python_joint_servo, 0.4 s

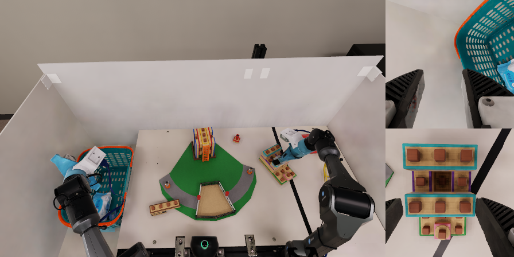R joints -18 99 -76 14 59 -50, 382 -343 105, 26 13 -96, 47 -88 1, 87. L joints 34 59 -60 0 43 72, 267 476 282, 64 46 -61, -29 -60 -75, 43. Camera -80 70 905, 63 0 -78, -2 -100 -1
right.servo_j([-0.313, 1.734, -1.328, 0.246, 1.034, -0.871])
right.gripper.move(0.087)
left.servo_j([0.601, 1.033, -1.052, -0.002, 0.748, 1.249])
left.gripper.move(0.043)

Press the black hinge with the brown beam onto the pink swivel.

right.servo_j([-0.190, 1.609, -1.319, 0.273, 1.139, -0.883])
